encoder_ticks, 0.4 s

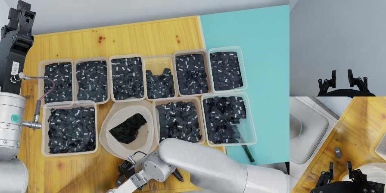R joints 43 37 -70 -112 -13 27 69, 282 6 90, -8 41 -91, 82 55 18, 29. L joints -46 11 16 -123 -88 25 71, 536 116 588, 98 -19 3, -15 -68 72, 26. Camera 241 -43 1020, 29 -4 -96, -15 -99 0
2536,2472,1256,777,1900,2356,2837,29,1527,2173,2235,646,1041,2328,2855,26

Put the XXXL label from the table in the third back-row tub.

2627,2402,1145,836,1902,2342,2842,30,1527,2173,2235,646,1041,2328,2855,27
